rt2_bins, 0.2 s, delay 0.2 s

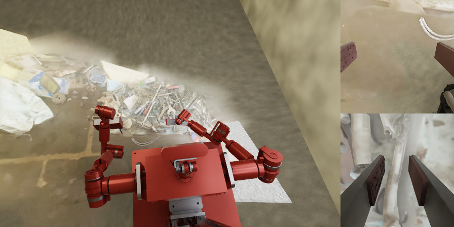R 498 -26 18, 38 3 -92, -12 -99 -8, 27. L 385 410 222, -5 1 -100, -1 -100 -1, 94. Camera -113 49 1395, 45 -3 -89, -11 -99 -2

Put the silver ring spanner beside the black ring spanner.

0 127 129 128 128 128 129 255 128 128 128 128 128 128 0
